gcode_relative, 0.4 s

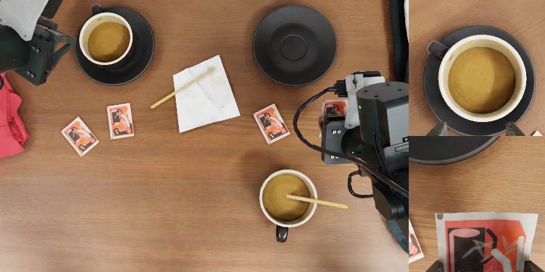R 349 -144 88, 43 13 -90, 8 -99 -11, 44. L 466 288 182, 47 -32 -82, -54 -84 2, 33. Camera 265 32 718, 10 7 -99, 1 -100 -6

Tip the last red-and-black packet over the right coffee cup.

T1 G91 G1 X-39.3 Y16.6 Z16.2 A2.2 B-12.5 C7.6 S28.1
T2 G91 G1 X0.0 Y0.0 Z0.0 A0.0 B0.0 C0.0 S34.1
